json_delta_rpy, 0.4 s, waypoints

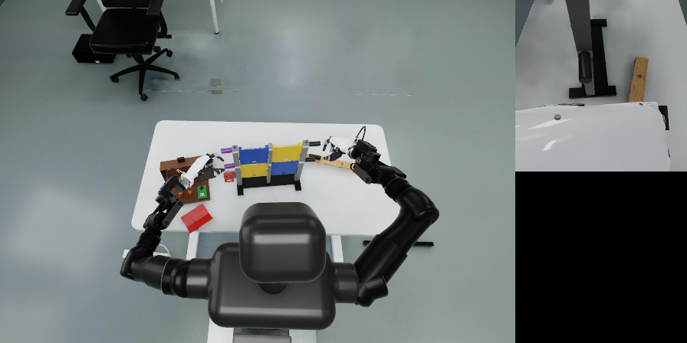R 529 -226 192, -1 69 -72, 100 4 2, 31, tips -54 112 197, -55 179 187, -64 128 153, -84 130 144, -104 131 134. L 460 191 201, 15 -98 -13, 97 12 21, 31, tips 39 125 192, 44 183 195, 56 130 159, 76 134 150, 96 137 141. Camera -93 30 1190, 47 2 -88, 3 -100 -1

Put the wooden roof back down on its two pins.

{"right": {"position": {"x": 29.5, "y": -14.5, "z": -45.2}, "rotation": {"roll": -6.5, "pitch": -1.1, "yaw": -4.8}, "grip": 0.38, "thumb": {"thumb_x": 0.0, "thumb_y": 0.7, "thumb_z": 0.0}, "index": {"index_x": -0.1, "index_y": -0.5, "index_z": 0.1}}, "left": {"position": {"x": 0.4, "y": 0.4, "z": -0.5}, "rotation": {"roll": 0.2, "pitch": -0.2, "yaw": -0.2}, "grip": 0.40, "thumb": {"thumb_x": 0.0, "thumb_y": 0.6, "thumb_z": -0.2}, "index": {"index_x": 0.2, "index_y": -0.7, "index_z": 0.2}}}
